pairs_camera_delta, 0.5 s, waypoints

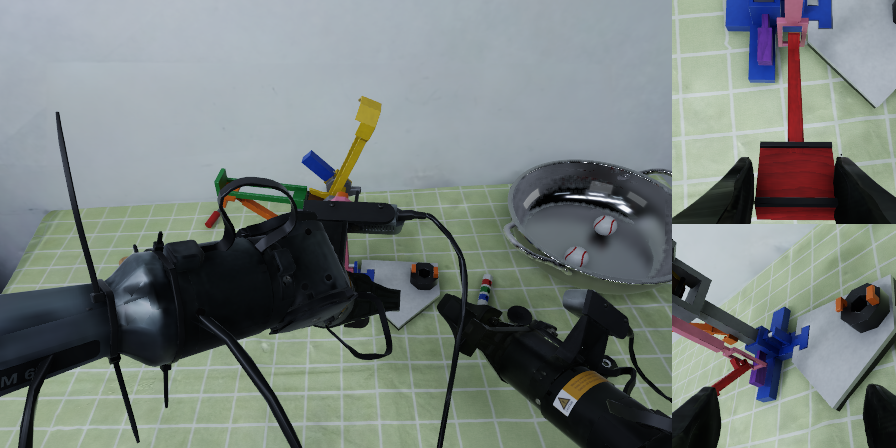R 153 104 476, -40 -32 86, 76 42 51, 60. L -1 89 479, 11 27 96, 99 4 -13, 33. Camera 547, -7 -71 -70

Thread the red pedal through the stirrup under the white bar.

R: position x=+0 y=+0 z=+0 rotation rx=+0.0 ry=+0.0 rz=-0.1 grip=+1 | L: position x=+5 y=-4 z=+28 rotation rx=+0.1 ry=-0.3 rz=+0.7 grip=-33
